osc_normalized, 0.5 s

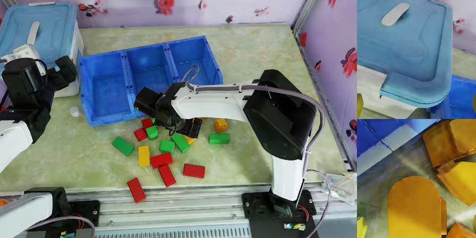R 260 -36 30, 36 -15 -92, -37 -93 1, 87. L 368 334 198, 92 22 -33, 30 -93 22, 93. Camera -106 -15 707, 50 -2 -87, -5 -100 0

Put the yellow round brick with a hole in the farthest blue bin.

[-0.003, 0.002, 0.004, 0.008, 0.001, 0.004, 0.45, 0.000, 0.000, 0.000, 0.000, 0.000, 0.000, -1.00]
